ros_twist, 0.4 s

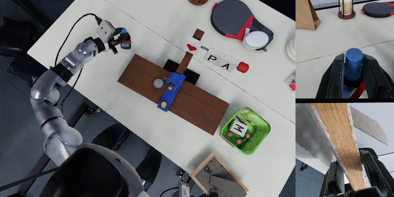R 136 -332 49, 90 -44 -6, 6 -3 100, 27. L 415 268 139, 93 -24 -28, -27 -96 -5, 21. Camera 137 -44 833, 18 13 -98, 59 -81 0

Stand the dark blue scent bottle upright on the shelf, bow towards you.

right_twist: {linear: {x: 0.195, y: 0.049, z: 0.150}, angular: {x: 0.53, y: 0.20, z: -0.02}}
right_gripper: {position: 0.000}
left_twist: {linear: {x: -0.016, y: -0.099, z: 0.116}, angular: {x: 0.01, y: 0.00, z: -0.26}}
left_gripper: {position: 0.000}
